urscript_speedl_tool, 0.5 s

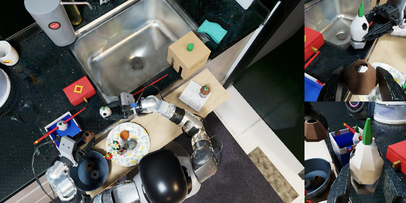R -174 951 262, -99 8 -15, -15 1 99, 38. L -234 926 165, 46 36 81, 88 -5 -48, 43. Camera 1070, 0 95 30, 100 0 0

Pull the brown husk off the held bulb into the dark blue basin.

speedl(in_tool([0.050, -0.002, -0.004, 0.31, -0.02, -0.03]), a=5) # right
rq_move(255) # right
speedl(in_tool([-0.106, 0.009, -0.037, 0.14, -0.20, -0.03]), a=5) # left
rq_move(255) # left
